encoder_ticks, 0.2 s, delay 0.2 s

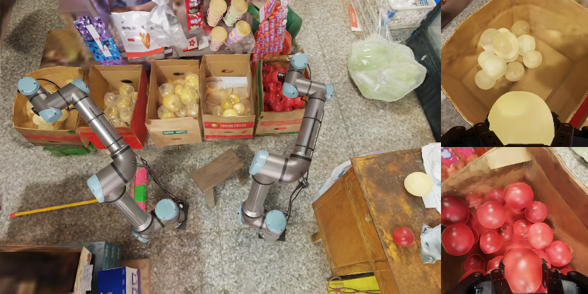R joints 78 -70 53 -89 -87 -174, 705 -292 250, 28 -1 -96, -29 -95 -7, 48. L joints 137 -67 37 -78 -90 -179, 369 885 327, 21 22 -95, 72 -69 -1, 75. Camera -326 -33 1596, 41 5 -91, 11 -99 0
2936,1250,2650,1039,1057,71,48,3605,1285,2470,1160,1023,13,75

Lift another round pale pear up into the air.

2942,1246,2617,1078,1041,-56,47,3605,1285,2470,1160,1023,13,45
